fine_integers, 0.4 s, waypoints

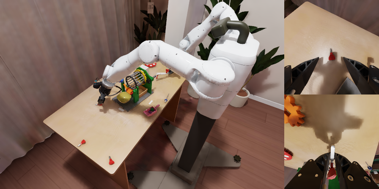R 394 -300 43, 25 41 -88, -86 50 0, 10. L 621 263 61, 39 21 -89, 54 -84 4, 74. Camera -54 745 856, 41 -59 -69, -82 -57 0
39367,-29994,4253,-13406,23252,3385,981,62125,26298,6102,-28458,-8453,-6847,7402

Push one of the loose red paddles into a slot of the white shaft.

39366,-29994,4249,-13414,23249,3384,0,62625,26153,5715,-28408,-8108,-6868,7508
